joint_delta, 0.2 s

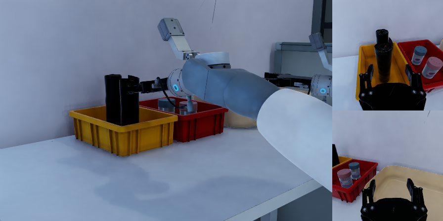R joints 0 19 -11 -99 14 0 5, 555 -171 145, 95 31 3, 31 -95 6, 72. L joints -7 27 10 -105 -27 24 4, 584 238 151, 96 -16 -21, -17 -99 -2, 72. Camera -151 797 290, 75 -63 -20, -64 -77 0

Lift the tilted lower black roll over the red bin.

L501499489496490513504500
